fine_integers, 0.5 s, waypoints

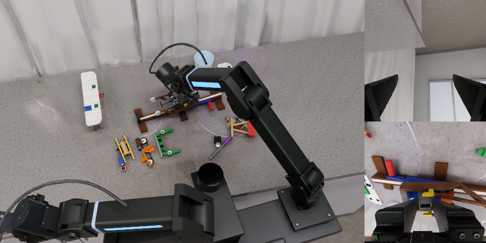R 485 -46 72, 37 -20 -91, -4 97 -23, 25. L 83 499 262, 23 72 -65, -95 31 1, 85. Camera -237 174 1146, 50 -14 -85, -28 -96 0
48452,-4565,7196,-1239,27455,-3144,2514,8297,49856,26172,-13867,19175,6474,8500

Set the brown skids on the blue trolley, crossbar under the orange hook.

48251,-2814,7178,-1349,27488,-2705,0,8291,49859,26160,-13851,19174,6479,8500
